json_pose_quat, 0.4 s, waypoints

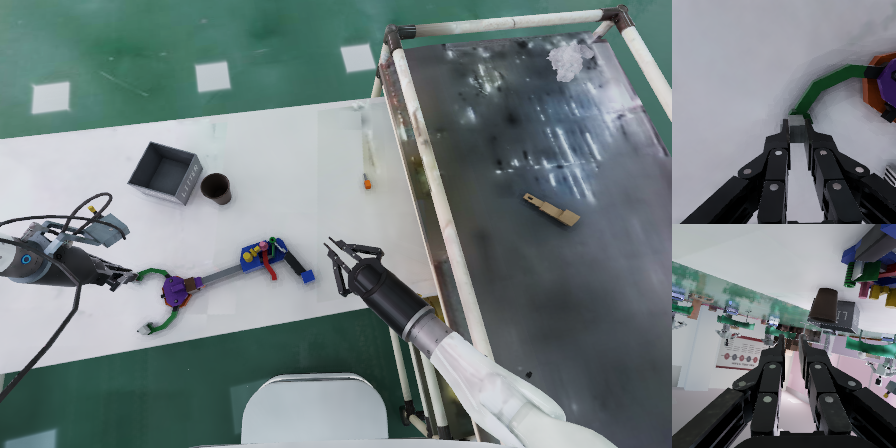R 316 -27 142, 68 57 -45, -71 68 -21, 11. L 270 429 40, 7 -9 -99, -58 -82 3, 12. Camera 138 0 809, 32 -6 -95, -2 -100 5
{"right": {"position": [0.316, -0.027, 0.142], "rotation": [0.512, -0.384, 0.759, 0.120], "gripper": 0.011}, "left": {"position": [0.270, 0.429, 0.040], "rotation": [0.032, 0.952, -0.302, 0.045], "gripper": 0.012}}

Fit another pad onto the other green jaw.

{"left": {"position": [0.269, 0.429, 0.040], "rotation": [0.027, 0.983, -0.174, 0.048], "gripper": 0.000}}
